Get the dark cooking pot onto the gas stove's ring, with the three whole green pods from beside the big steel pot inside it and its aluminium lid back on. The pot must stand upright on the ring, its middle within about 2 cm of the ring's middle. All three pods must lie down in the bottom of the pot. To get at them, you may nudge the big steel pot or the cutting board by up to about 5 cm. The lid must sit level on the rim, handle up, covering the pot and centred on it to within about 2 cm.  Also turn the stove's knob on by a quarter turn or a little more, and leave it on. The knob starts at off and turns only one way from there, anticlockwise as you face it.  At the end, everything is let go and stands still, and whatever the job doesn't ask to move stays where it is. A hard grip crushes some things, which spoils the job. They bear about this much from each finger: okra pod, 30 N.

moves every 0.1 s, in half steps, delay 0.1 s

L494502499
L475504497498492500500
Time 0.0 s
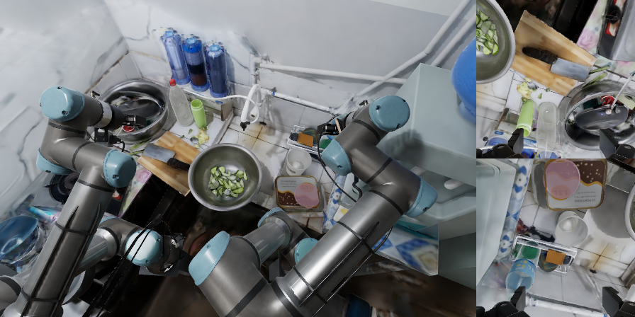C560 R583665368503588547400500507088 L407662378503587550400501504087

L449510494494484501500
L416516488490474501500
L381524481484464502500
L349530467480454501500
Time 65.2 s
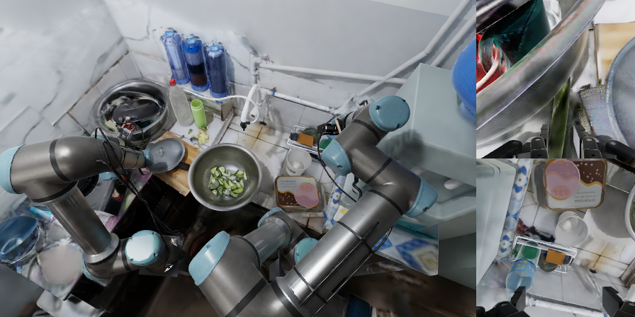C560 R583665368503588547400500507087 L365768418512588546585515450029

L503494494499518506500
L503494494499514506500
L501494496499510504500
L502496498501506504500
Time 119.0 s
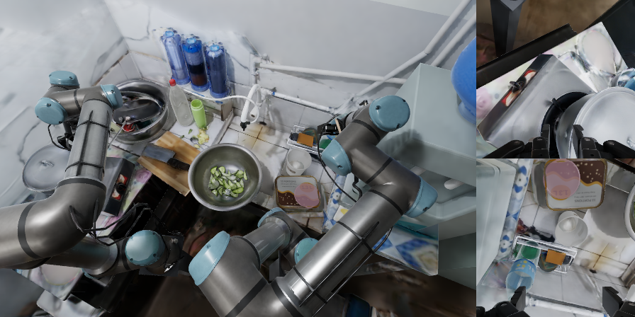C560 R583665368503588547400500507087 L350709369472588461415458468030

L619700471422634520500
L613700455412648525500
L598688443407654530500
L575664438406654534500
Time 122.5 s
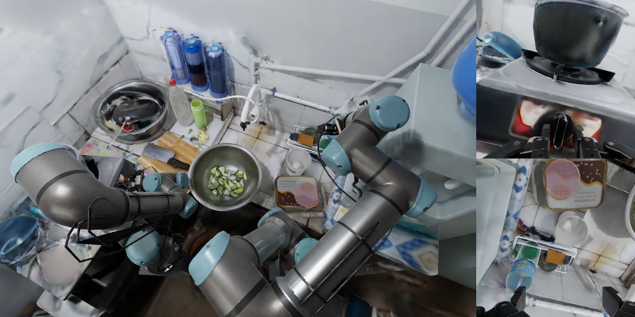C560 R583665368503588547400500507087 L365752357406534507500480598030

L492502501
L492502501
L492502501
L494502501538486497500
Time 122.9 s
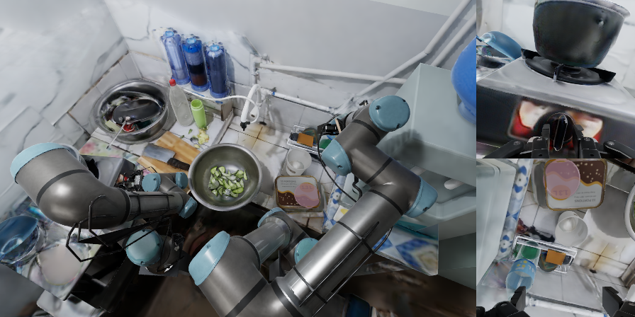C560 R583665368503588547400500507087 L365752357406534507500480598030

L496502501578472494500
L498500498616458491500
L498500500640450488500
L500500500654446489500
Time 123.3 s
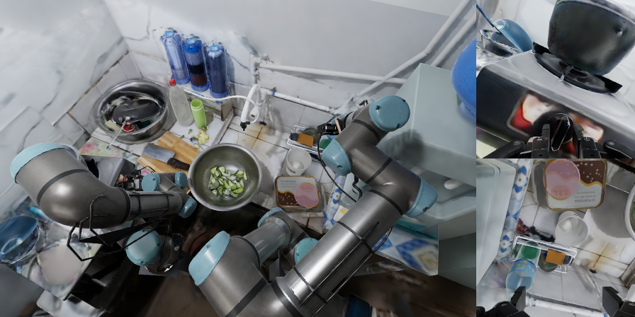C560 R583665368503588547400500507087 L364752357406534506487449585030

L500500500660442488500
L500500500664442487500
L500500500666442487500
L500500500666440487500
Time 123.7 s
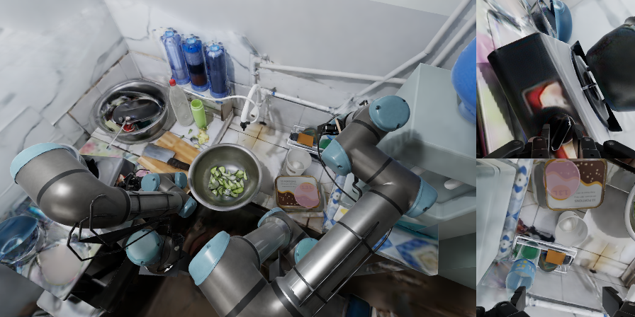C560 R583665368503588547400500507087 L364752357406534506469410531030

L500498500668440487500
L500498500670440487500
L500498500670440487500
L500498500632454491500
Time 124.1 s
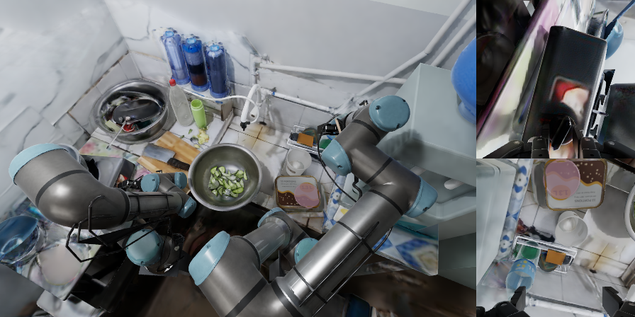C560 R583665368503588547400500507087 L364752357406534507466415461030

L500498500594468494500
L500498500556480497500
L500500500530490498500
L500500500514496498500
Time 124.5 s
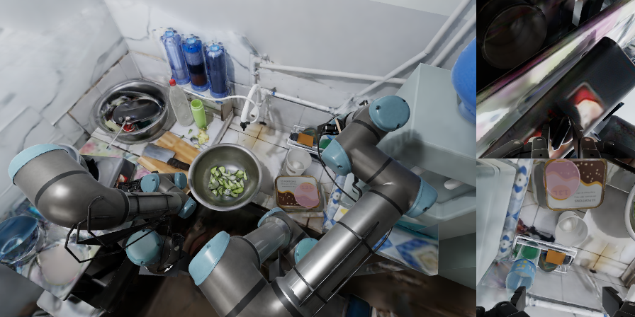C560 R583665368503588547400500507087 L364752357406534507472437428030

L500500500506498499500
hold
hold
hold
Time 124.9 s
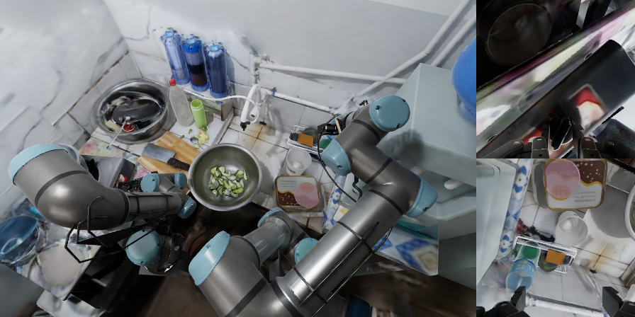C560 R583665368503588547400500507087 L364752357406534507472439426030

L508496499
L514494500
L522492499
L528490498
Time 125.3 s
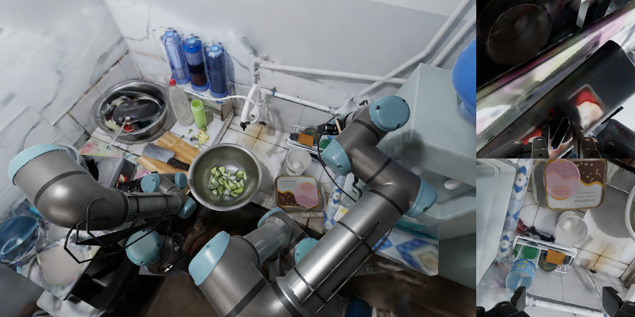C560 R583665368503588547400500507087 L365752357406534507472439426030

L530450516
L532410532
L524416531
L517432526
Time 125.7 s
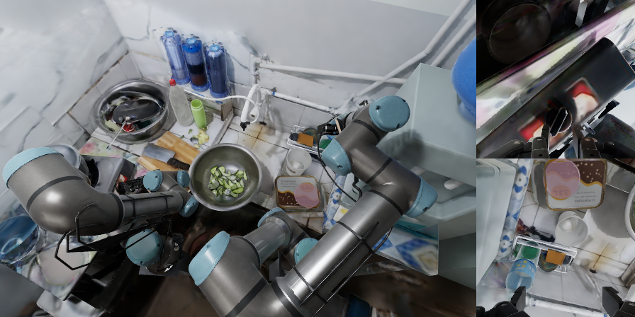C560 R583665368503588547400500507087 L369746359406534507472439426030

L508458515
L505478507
L502490504
L502494502
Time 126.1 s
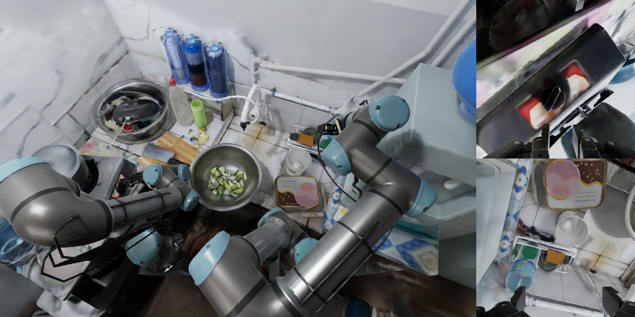C560 R583665368503588547400500507087 L370741360406534507472439426030

hold
hold
hold
hold
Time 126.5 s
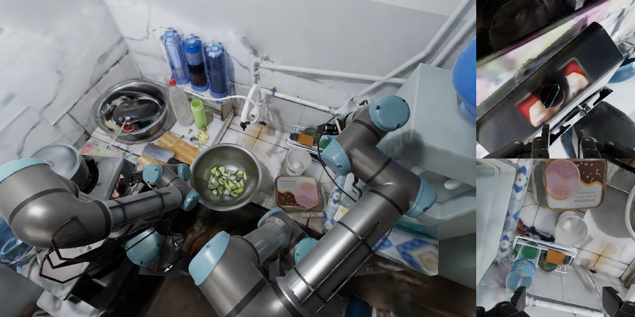C560 R583665368503588547400500507087 L370740361406534507472439426030

hold
L507462507500500500540
L516422512500500500540
L514424512500500500540
L511438509500500500540
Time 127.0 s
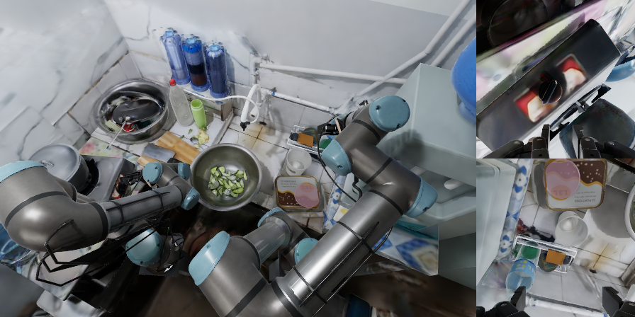C560 R583665368503588547400500507087 L371735361406534507472438426039

L507462505500500500540
L504480503500500500534
L502490502500500500520
L502496502500500500517
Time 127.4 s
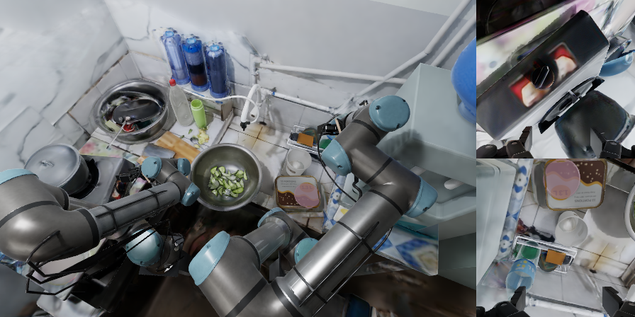C560 R583665368503588547400500507087 L372731362406534507472438426075

L500498500500500500512
hold
hold
hold
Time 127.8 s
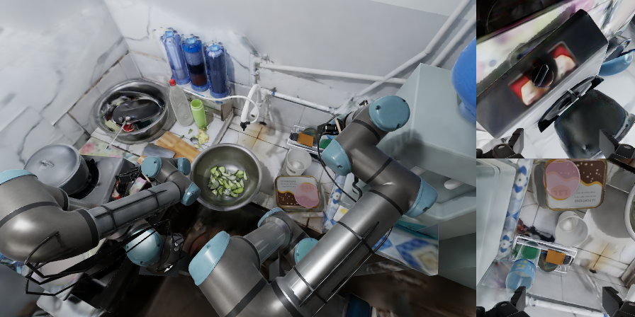C560 R583665368503588547400500507087 L372730362406534507472438426087

hold
hold
hold
hold
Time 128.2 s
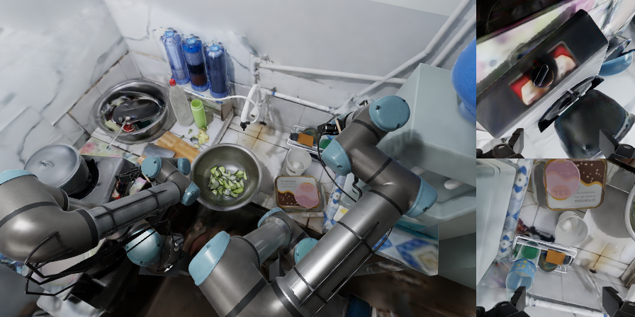C560 R583665368503588547400500507087 L372730362406534507472438426087

hold
hold
hold
hold
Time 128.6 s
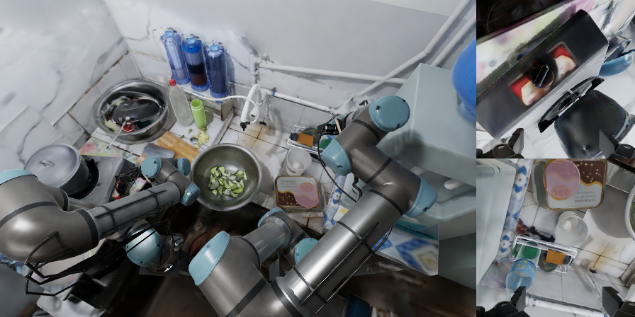C560 R583665368503588547400500507087 L372730362406534507472438426087

hold
hold
hold
hold
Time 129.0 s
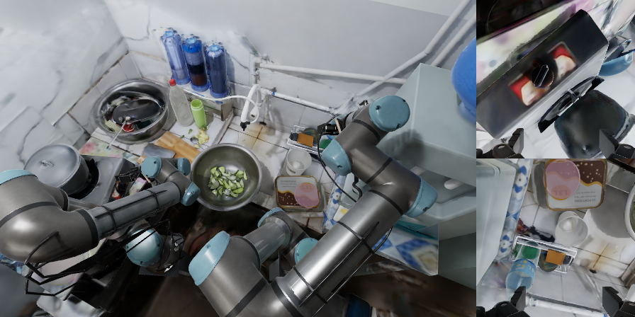C560 R583665368503588547400500507087 L372730362406534507472438426087

done
